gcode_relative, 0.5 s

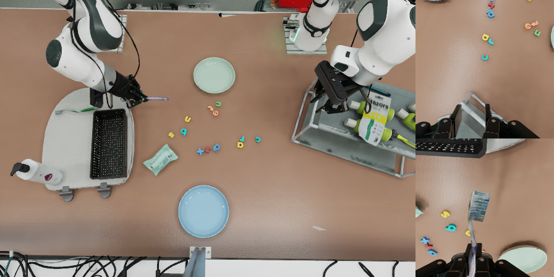R 427 -220 184, -9 44 -89, -99 -15 3, 10. L 510 385 298, 6 -24 -97, -94 -33 2, 35. Camera 882 21 1035, -33 0 -95, 0 100 1

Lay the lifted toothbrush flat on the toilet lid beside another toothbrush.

T1 G91 G1 X-12.9 Y-40.7 Z-13.6 A0.8 B0.1 C0.3 S0.4
T2 G91 G1 X2.9 Y56.9 Z-1.4 A1.9 B0.4 C3.6 S89.0
